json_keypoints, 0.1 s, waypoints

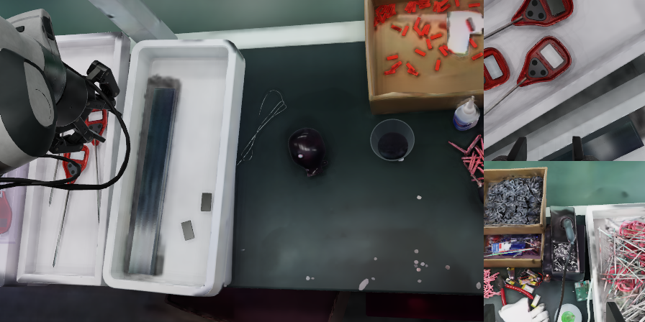R 353 -369 404, 49 0 -87, -3 -100 -2, 89. L 492 478 176, -1 -2 -100, 84 -54 0, 41. Camera 261 51 985, 20 25 -95, 4 -97 -25
{"right": {"points": [294.0, -369.2, 508.2, 354.5, -314.4, 404.7, 351.7, -423.5, 402.9]}, "left": {"points": [493.2, 480.6, 296.2, 517.2, 461.4, 176.3, 465.9, 494.4, 176.2]}}

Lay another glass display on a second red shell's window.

{"left": {"points": [454.7, 433.6, 295.7, 484.9, 429.2, 175.7, 423.9, 437.2, 175.8]}}
